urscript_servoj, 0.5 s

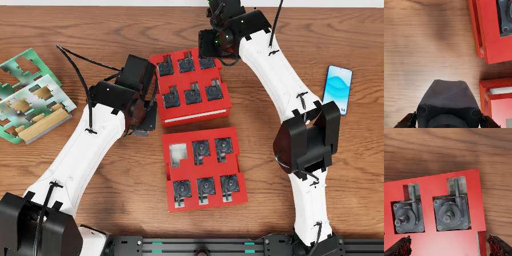R joints 23 132 125 -57 -2 21, 506 -30 155, 38 19 -90, 8 -98 -18, 56. L joints -19 89 70 -58 -5 -15, 311 159 155, 24 2 -97, -5 -100 -3, 42. Camera 31 31 903, 32 0 -95, -1 -100 0
servoj([0.3973, 2.2960, 2.1808, -1.0017, -0.0430, 0.3627]) # right
rq_move(105) # right
servoj([-0.3234, 1.5561, 1.2252, -1.0058, -0.0797, -0.2674]) # left
rq_move(143) # left

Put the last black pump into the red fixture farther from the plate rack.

servoj([0.2831, 2.1245, 2.0001, -0.9728, -0.4153, 0.6123]) # right
rq_move(108) # right
servoj([-0.4014, 1.4772, 1.2429, -1.0646, 0.0376, 0.1133]) # left
rq_move(255) # left
